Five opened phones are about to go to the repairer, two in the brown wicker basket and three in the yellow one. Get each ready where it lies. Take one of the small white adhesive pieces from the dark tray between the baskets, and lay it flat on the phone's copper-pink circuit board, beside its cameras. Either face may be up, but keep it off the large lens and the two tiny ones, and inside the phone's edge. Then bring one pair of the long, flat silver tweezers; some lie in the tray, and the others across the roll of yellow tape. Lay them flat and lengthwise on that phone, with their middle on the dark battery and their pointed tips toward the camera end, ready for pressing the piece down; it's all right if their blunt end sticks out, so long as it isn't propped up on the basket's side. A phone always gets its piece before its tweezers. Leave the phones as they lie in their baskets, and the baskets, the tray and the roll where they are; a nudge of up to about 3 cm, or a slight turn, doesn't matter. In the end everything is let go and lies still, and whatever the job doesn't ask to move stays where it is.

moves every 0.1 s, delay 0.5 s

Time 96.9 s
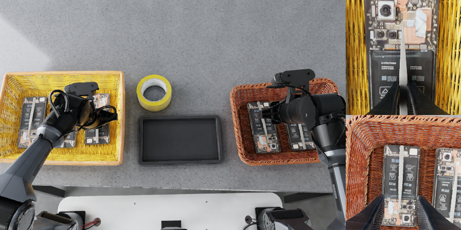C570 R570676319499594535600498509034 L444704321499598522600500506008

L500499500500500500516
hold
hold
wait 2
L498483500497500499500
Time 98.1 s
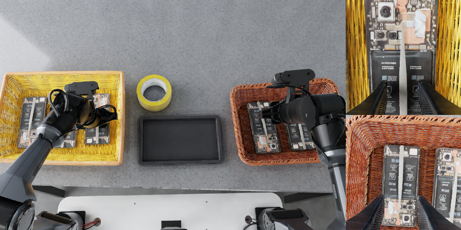C570 R570676319499594535600498509034 L444700322499598520600500505034

L470460501513500499500
L484473501509500499500
L494487501505501498500
L501497501
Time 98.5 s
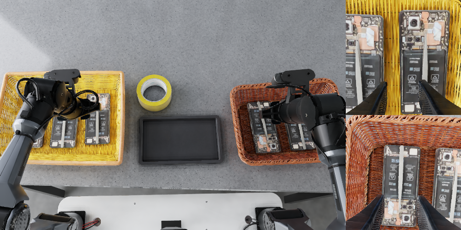C570 R570676319499594535600498509034 L432687322500598521600499505034

L502500501
L503501501
L502501502
L502501502
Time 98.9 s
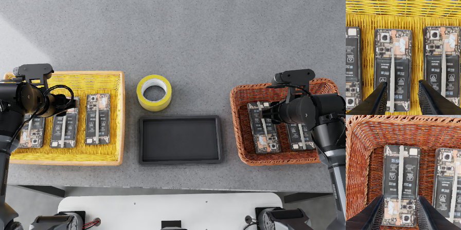C570 R570676319499594535600498509034 L424677322499595532600500505034

L501501501
hold
hold
hold
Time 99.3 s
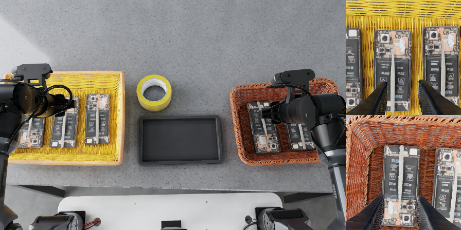C570 R570676319499594535600498509034 L424677322500595532600499504034

hold
hold
hold
hold
